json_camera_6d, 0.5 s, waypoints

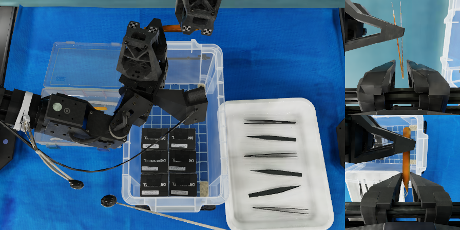R 25 -154 569, -18 47 86, 3 -87 49, 11. L -23 -147 578, 30 -83 48, 0 50 87, 17. Camera 766, -1 -30 -95
{"right": {"position": [0.025, -0.154, 0.569], "rotation": [-0.982, -0.115, -0.147, 0.029, -0.874, 0.485], "gripper": 0.011}, "left": {"position": [-0.023, -0.147, 0.578], "rotation": [0.953, 0.262, -0.150, 0.000, 0.500, 0.866], "gripper": 0.017}}

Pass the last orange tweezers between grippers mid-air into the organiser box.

{"right": {"position": [0.024, -0.153, 0.564], "rotation": [-0.981, -0.109, -0.160, 0.018, -0.874, 0.485], "gripper": 0.022}, "left": {"position": [-0.021, -0.147, 0.577], "rotation": [0.950, 0.270, -0.153, -0.002, 0.500, 0.866], "gripper": 0.000}}
